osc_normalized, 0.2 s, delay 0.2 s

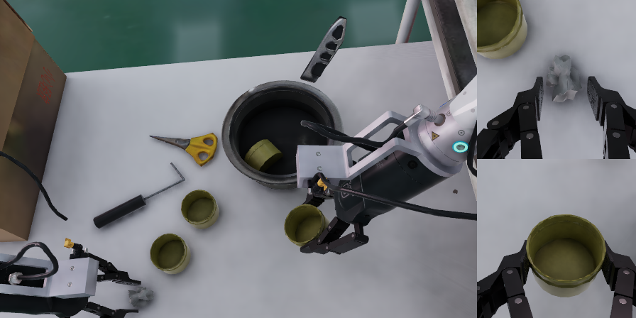R 336 3 94, -15 57 -81, 99 6 -13, 61. L 231 292 21, 7 -54 -84, -99 -12 0, 41. Camera 149 -2 701, 44 17 -88, 8 -99 -15

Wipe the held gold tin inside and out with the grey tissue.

[0.000, 0.000, 0.000, 0.000, 0.000, 0.000, -0.03, 0.003, 0.003, -0.002, -0.003, 0.000, 0.006, 0.56]
